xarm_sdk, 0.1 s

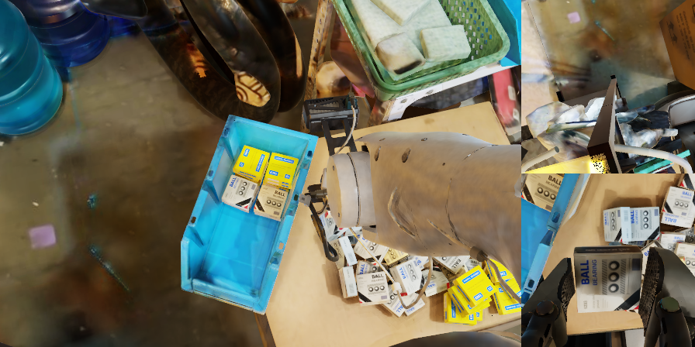R 433 -158 190, 32 -4 -95, -13 -99 0, 48. L 461 341 474, 54 -14 -83, -29 -96 -3, 121. Camera 186 27 1016, 34 -9 -94, -26 -96 0
right.set_servo_cartesian([433.1, -157.7, 190.5, -180.0, -18.9, -7.3])
right.set_gripper_position(338)
left.set_servo_cartesian([461.2, 340.5, 474.2, -178.0, -33.8, -18.1])
left.set_gripper_position(850)

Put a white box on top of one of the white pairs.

right.set_servo_cartesian([456.3, -122.0, 188.6, -183.0, -19.6, -12.5])
right.set_gripper_position(25)
